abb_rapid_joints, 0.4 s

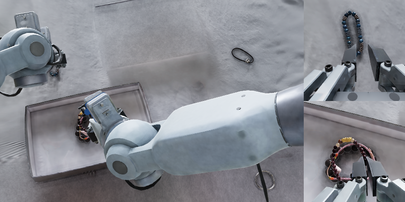R joints -118 -81 84 117 153 -1 40, 433 110 74, 48 32 -82, 56 -83 1, 5. L joints 123 48 -76 -97 -161 17 -51, 591 237 55, 41 9 -91, 21 -98 0, 17. Camera 152 -1 862, 38 -3 -92, -2 -100 2
T_ROB_R: MoveAbsJ [-118.1,-80.9,83.8,117.2,153.1,-0.7,40.3], vmax, fine, tool0;
T_ROB_R: g_MoveTo 5.4;
T_ROB_L: MoveAbsJ [123.5,48.5,-76.3,-97.4,-160.7,16.7,-51.2], vmax, fine, tool0;
T_ROB_L: g_MoveTo 16.8;

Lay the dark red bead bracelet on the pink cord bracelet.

T_ROB_R: MoveAbsJ [-123.1,-78.7,86.3,116.5,149.1,-1.4,44.2], vmax, fine, tool0;
T_ROB_R: g_MoveTo 0.0;
T_ROB_L: g_MoveTo 18.0;
